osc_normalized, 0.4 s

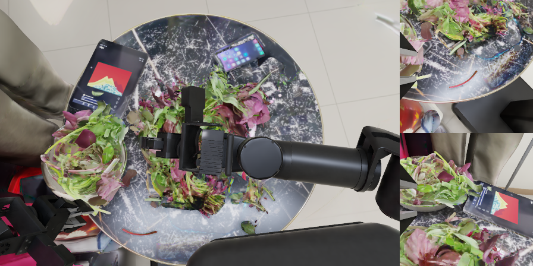R 360 160 165, 30 66 -69, 6 -74 -67, 29. L 206 318 178, 8 -40 -91, -72 62 -33, 27. Camera 165 58 909, 27 -3 -96, -10 -100 0

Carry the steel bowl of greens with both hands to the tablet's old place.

[-0.005, -0.043, 0.019, 0.000, 0.000, 0.000, 0.44, -0.037, -0.084, -0.003, 0.044, 0.017, 0.030, 0.47]
